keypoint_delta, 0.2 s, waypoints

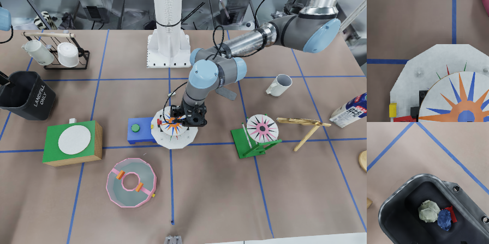R -680 607 444, 0 100 0, -74 0 67, 55. L 36 697 332, -13 99 -1, -99 -13 -7, 75. Camera 823, 4 91 42, 100 -4 0

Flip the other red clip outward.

R499500499504501497497501504 L492489499506505498516497501
